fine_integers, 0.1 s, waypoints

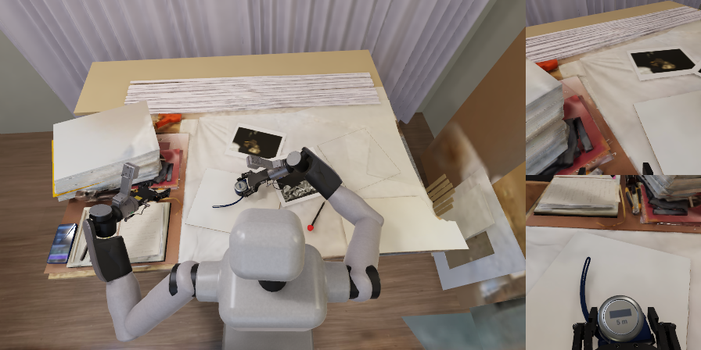R 408 117 69, -12 84 -53, 99 13 -2, 61. L 367 423 129, 74 -32 -59, -40 -92 -1, 70. Camera -149 19 1083, 52 1 -86, 1 -100 -1
40765,11687,6852,-14883,-16871,-8020,6075,36691,42276,12944,25979,-5433,13233,7040

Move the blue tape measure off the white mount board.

40799,11722,9645,-14858,-16879,-8183,5432,36691,42276,12944,25979,-5433,13233,7040
